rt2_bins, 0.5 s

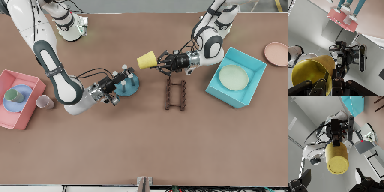R 459 -50 302, -57 82 11, -47 -21 -86, 86. L 438 51 287, 21 -98 3, 84 16 -52, 6. Camera 866 22 1032, -34 -2 -94, -1 100 -2

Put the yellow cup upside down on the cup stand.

0 128 128 128 128 127 127 1 128 128 128 128 127 129 255
